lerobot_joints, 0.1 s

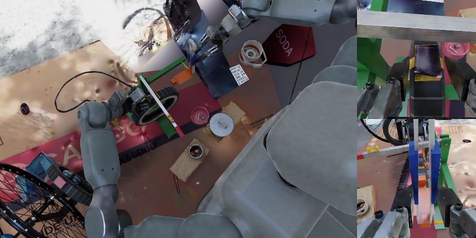R joints -14 10 -41 95 56 7 -54, 431 -215 407, 23 85 -47, 97 -26 0, 26. L joints 12 -57 33 -71 -19 7 70, 479 -18 290, -16 -73 -67, -98 22 0, 43. Camera 152 191 1365, 17 -19 -97, -75 -66 0
{"right_j1.pos": -14.0, "right_j2.pos": 10.3, "right_j3.pos": -41.1, "right_j4.pos": 94.7, "right_j5.pos": 56.4, "right_j6.pos": 6.7, "right_j7.pos": -53.9, "right_grip.pos": 26, "left_j1.pos": 11.9, "left_j2.pos": -57.5, "left_j3.pos": 32.8, "left_j4.pos": -70.6, "left_j5.pos": -18.5, "left_j6.pos": 7.4, "left_j7.pos": 69.5, "left_grip.pos": 43}

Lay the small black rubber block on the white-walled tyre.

{"right_j1.pos": -14.0, "right_j2.pos": 10.3, "right_j3.pos": -41.1, "right_j4.pos": 94.7, "right_j5.pos": 56.4, "right_j6.pos": 6.7, "right_j7.pos": -53.9, "right_grip.pos": 13, "left_j1.pos": 11.6, "left_j2.pos": -56.7, "left_j3.pos": 32.6, "left_j4.pos": -71.0, "left_j5.pos": -18.9, "left_j6.pos": 7.7, "left_j7.pos": 70.0, "left_grip.pos": 43}
